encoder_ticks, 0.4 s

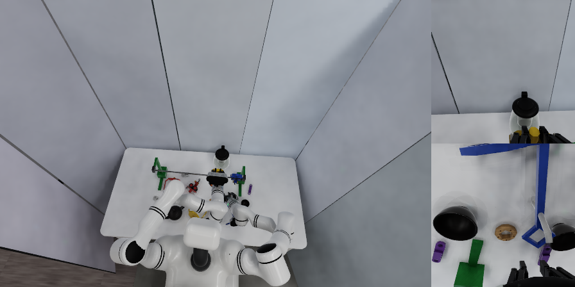R joints 36 100 -156 -83 -2 46 -98, 409 -109 49, 62 18 -77, -28 96 0, 24. L joints -95 -115 158 77 -24 -90 -113, 464 -46 256, 86 1 -50, -1 -100 -5, 15. Camera -103 -35 1409, 54 1 -84, 6 -100 3
2457,3189,275,1102,2031,2576,930,24,963,740,3843,2919,1779,1022,765,15

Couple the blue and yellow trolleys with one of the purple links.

2457,3189,275,1102,2031,2576,930,23,968,721,3855,2933,1788,1003,744,0
